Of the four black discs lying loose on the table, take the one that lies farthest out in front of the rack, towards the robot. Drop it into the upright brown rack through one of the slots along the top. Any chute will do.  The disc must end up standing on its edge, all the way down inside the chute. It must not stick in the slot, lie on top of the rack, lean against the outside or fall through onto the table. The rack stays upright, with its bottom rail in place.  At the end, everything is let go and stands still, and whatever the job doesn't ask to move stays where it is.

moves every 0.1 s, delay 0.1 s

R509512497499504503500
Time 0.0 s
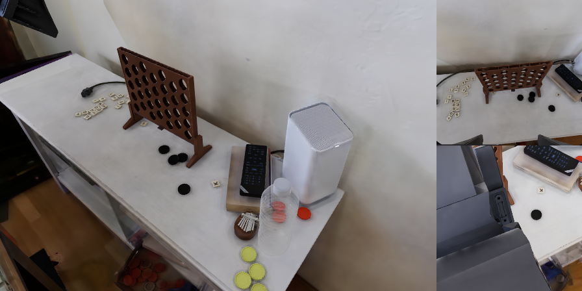C544 R424549377553567552571500429073

R517524495498507506500
R523537493497510510500
R525548491495511514500
R523553490494511515500
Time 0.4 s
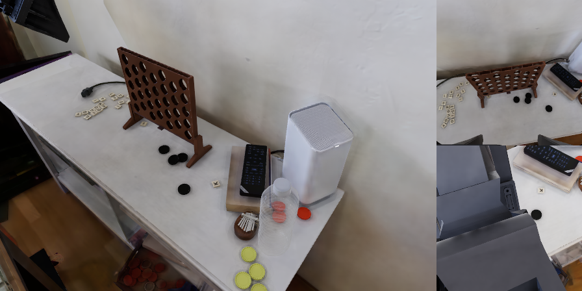C544 R431554376555569547564502423073

R521553490495510515500
R521552490496510515500
R521552489496510516500
R521551490496510516500
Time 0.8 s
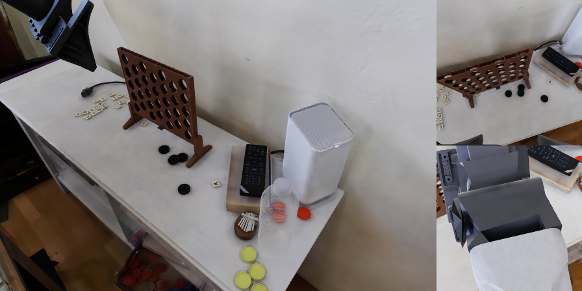C544 R440567372551577537553506415073

R522547491496510515500
R525540494498511513500
R527537494499511511500
R527539493498512512493
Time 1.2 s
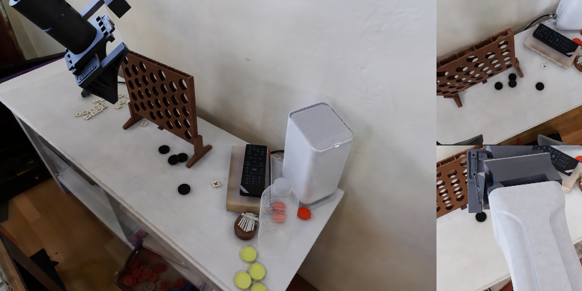C544 R448580369544585528542508410073

R526541492498512513493
R524542492497512513500
R521543490497512514500
R521543489497513515500
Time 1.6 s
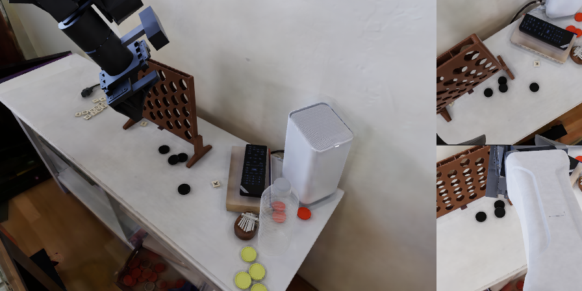C544 R460592367537591520528510404065

R520542489497513515500
R519543489496513515493
R519544490496514515493
R516541490496513513500
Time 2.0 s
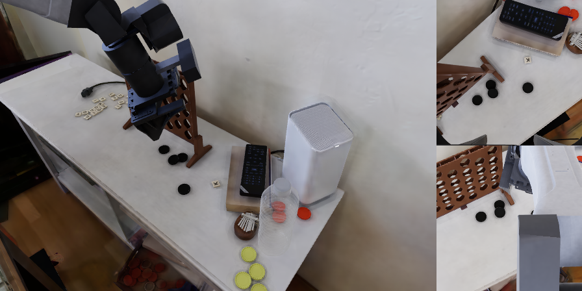C544 R467601365528595514516510402055

R515543489496514514500
R514545488495515516500
R512541490496513513500
R510544489495514514500
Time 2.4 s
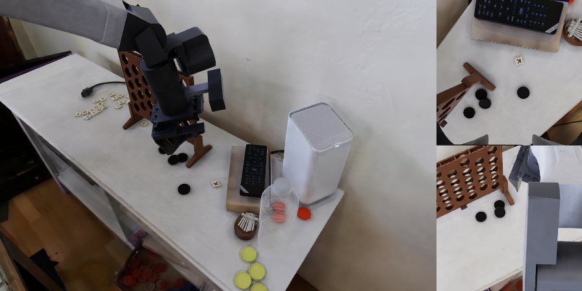C544 R474612363516598507500508400058

R507542489495514515500
R509539491496513512500
R504538491496510509500
R499535492497507507500
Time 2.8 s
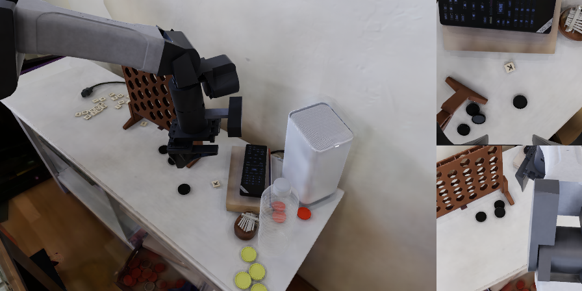C544 R479620363509600504489505401058

R497532493497504506500
R494530492497503506500
R493528492497503506500
R493527491497503506500
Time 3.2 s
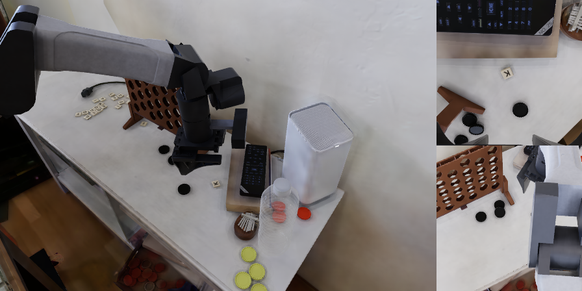C544 R479624363507600504486504401058

R494526491497502506500
R494526491497502506500
R493526491497502506500
R491525491497502506500
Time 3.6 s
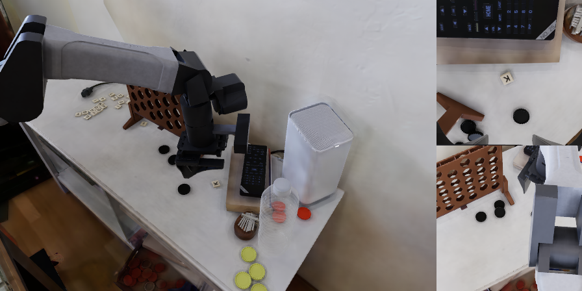C544 R481627363508600504485505401058

R490522491497502506500
R490520491497502506500
R490518491497502506500
R490518491497501506500
